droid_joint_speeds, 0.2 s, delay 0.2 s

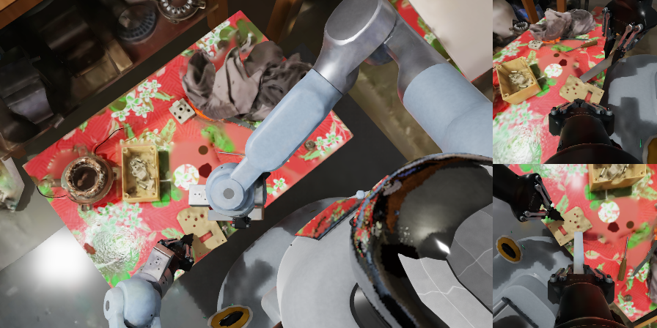R joints 3 77 -80 99 136 -41 68, 230 37 66, -8 -5 -100, 76 -65 -3, 26. L joints 79 -47 -12 -100 5 17 43, 275 166 17, 22 -54 -82, -93 -37 -1, 0. Camera 113 129 1287, 17 -13 -98, -62 -78 0

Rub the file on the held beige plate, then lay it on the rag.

[0.16, 0.15, -0.17, -0.11, 0.04, 0.07, -0.23, 1.00, 0.00, 0.00, 0.00, 0.00, 0.00, 0.00, 0.00, 1.00]
